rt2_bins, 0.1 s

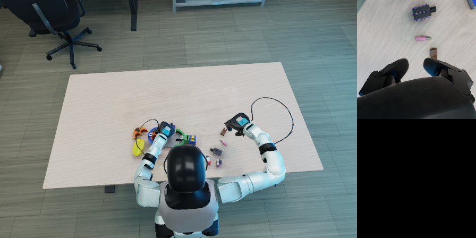R 301 -248 175, 0 0 -100, 70 72 0, 23, tips -11 67 126, -10 97 124, -47 42 56. L 370 104 39, 25 24 -94, 69 -72 0, 0, tips 8 76 123, 7 82 124, 46 40 54. Camera -112 27 1105, 47 -1 -88, -5 -100 -2

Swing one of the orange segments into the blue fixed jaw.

0 128 128 128 128 128 128 185 128 128 128 128 128 128 128 128 128 127 128 127 128 129 127 255 128 128 128 128 128 128 128 128 128
